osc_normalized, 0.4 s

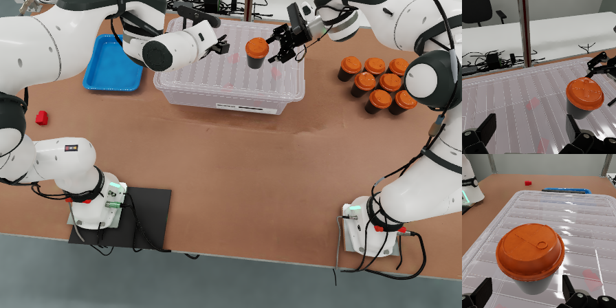R 559 -81 238, -16 80 -58, 98 19 0, 89. L 482 114 360, 77 -26 -58, -32 -95 0, 89. Camera -202 -2 1038, 37 2 -93, 9 -100 1

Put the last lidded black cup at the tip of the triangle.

[-0.021, 0.112, -0.030, 0.000, 0.000, 0.000, -1.00, -0.002, -0.002, -0.001, 0.000, 0.000, 0.000, -1.00]
